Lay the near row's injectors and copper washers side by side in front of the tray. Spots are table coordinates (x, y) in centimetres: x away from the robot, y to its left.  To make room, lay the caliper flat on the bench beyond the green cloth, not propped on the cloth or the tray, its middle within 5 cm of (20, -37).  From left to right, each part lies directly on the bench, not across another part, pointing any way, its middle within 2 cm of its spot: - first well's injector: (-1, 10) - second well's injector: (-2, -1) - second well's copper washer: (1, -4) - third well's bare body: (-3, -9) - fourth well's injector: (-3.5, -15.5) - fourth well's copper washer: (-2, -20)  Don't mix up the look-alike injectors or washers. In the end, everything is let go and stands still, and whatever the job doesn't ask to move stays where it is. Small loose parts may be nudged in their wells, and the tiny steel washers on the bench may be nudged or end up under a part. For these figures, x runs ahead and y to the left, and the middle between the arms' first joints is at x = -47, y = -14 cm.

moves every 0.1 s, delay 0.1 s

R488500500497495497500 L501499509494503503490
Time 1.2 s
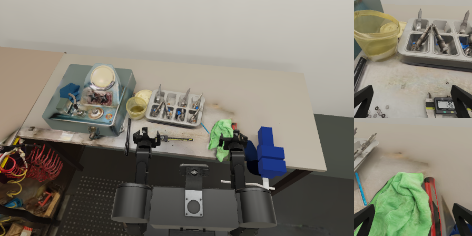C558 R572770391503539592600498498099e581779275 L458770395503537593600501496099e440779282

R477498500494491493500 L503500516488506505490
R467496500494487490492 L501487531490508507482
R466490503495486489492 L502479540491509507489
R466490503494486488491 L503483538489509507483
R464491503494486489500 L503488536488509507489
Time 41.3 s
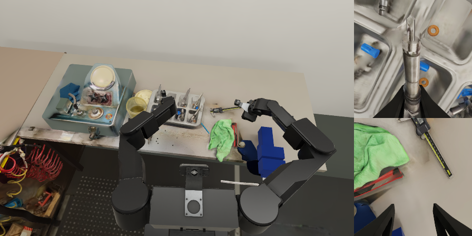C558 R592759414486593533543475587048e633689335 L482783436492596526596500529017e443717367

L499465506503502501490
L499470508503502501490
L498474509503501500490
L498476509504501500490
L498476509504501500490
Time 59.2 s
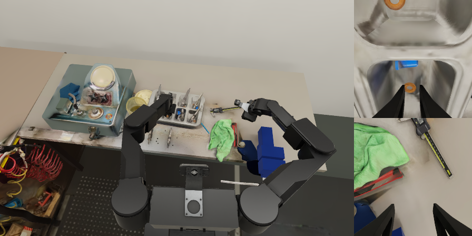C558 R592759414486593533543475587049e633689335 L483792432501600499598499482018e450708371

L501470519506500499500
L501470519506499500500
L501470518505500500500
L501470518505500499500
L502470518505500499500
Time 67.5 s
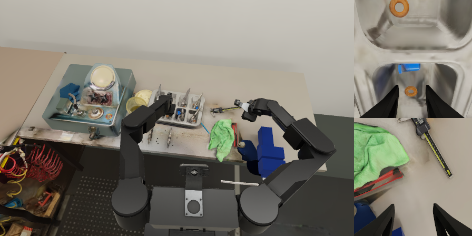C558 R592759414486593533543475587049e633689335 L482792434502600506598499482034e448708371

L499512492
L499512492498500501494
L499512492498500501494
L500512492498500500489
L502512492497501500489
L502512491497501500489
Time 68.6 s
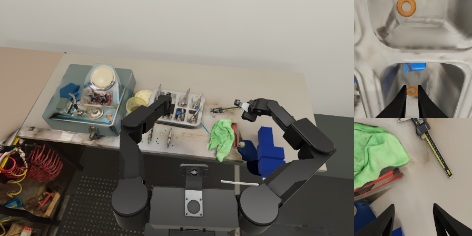C558 R592759414486593533543475587049e633689335 L481792434501600506599499483014e447708370

L504503495497501500504
L502495500
L503483506
L503472514
L503460517
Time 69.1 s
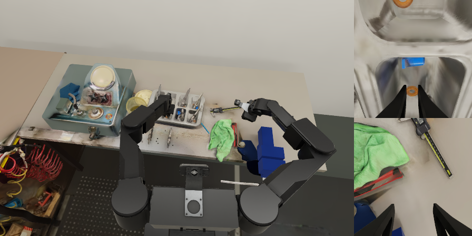C558 R592759414486593533543475587049e633689335 L481792432501600500598499482014e447707371

L503450518504499500500
L503441520506500500500
L503436521507501499500
L501450520507501499500
L501463518506501499500
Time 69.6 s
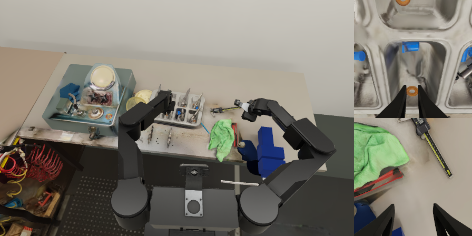C558 R592759414486593533543475587049e633689335 L481782432501600498599499483014e446703371

L503470516505501500500
L503470517506500500500
L503470517506500500500
L503470516505501500500
L503470517505501500500
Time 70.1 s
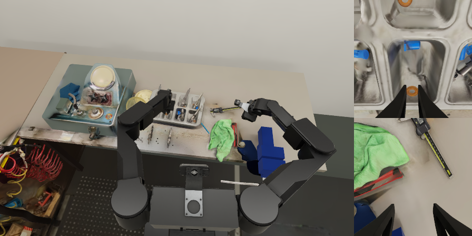C558 R592759414486593533543475587049e633689335 L481782431501600498599499483014e445703371

L502470517506500500500
L502470517506500500500
L503470517505501499500
L502470517505501500500
L501470518506500500500
L501470518506500500500
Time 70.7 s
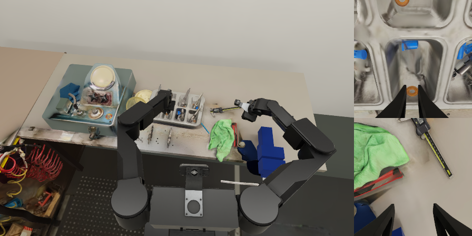C558 R592759414486593533543475587049e633689335 L482782431501600498598499482014e444702371

L501470517505500500500
L501470518505500500500
L501470518506500500500
L501470518506500500500
L501470518505500500500
L501470518505500500500
L501470518506500500500
L501470518506500500500
L501470518506500500500
L500470518506500500500
L500470518505500500500
L501470517505500500500
L502460515506499500500
L503451512506500500500
L510451501506502499500
L514457491507501499500
L519466482506503499500
L522470478505504498500
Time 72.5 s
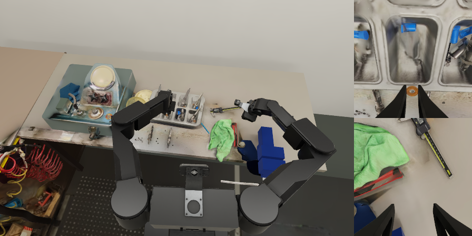C558 R592759414486593533543475587049e633689335 L483777423499600499599501485014e438699370

L523472478505504498500
L520474477505503499500
L516476486504503499500
L516483485504503498500
L514490483504501499500
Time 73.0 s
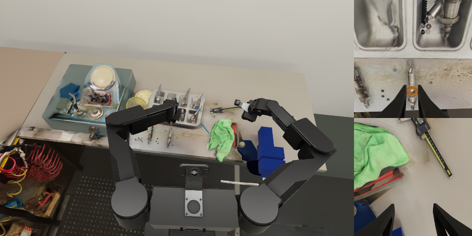C558 R592759414486593533543475587049e633689335 L490775409499600502599501484014e433699369

L517496474502502498500
L514497482
L509514488
L503530493
L502538490
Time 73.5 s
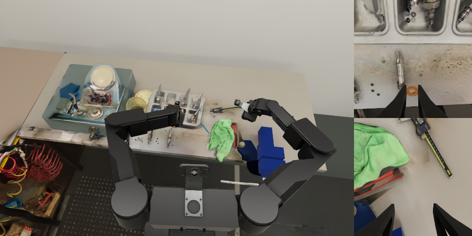C558 R592759414486593533543475587049e633689335 L494775403501600506598500482014e433700368

L501530493
L501521500
L502518503
L503519501
L502518499
